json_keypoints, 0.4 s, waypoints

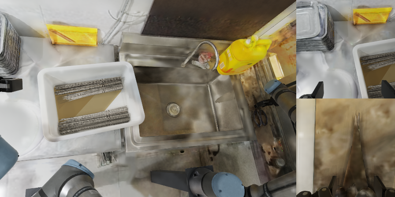R 398 -849 29, 0 0 -100, 8 -100 0, 59. L 375 424 416, 47 0 -88, -1 -100 -1, 88. Camera 146 196 955, 30 -30 -91, -10 -95 28
{"right": {"points": [398.0, -848.6, 149.3, 394.6, -809.0, 29.3, 401.0, -888.0, 29.3]}, "left": {"points": [318.6, 423.9, 522.0, 374.2, 370.7, 415.4, 375.5, 478.2, 416.6]}}

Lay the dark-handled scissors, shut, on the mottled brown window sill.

{"right": {"points": [365.1, -808.3, 255.3, 361.7, -768.6, 135.3, 368.3, -848.0, 135.3]}}
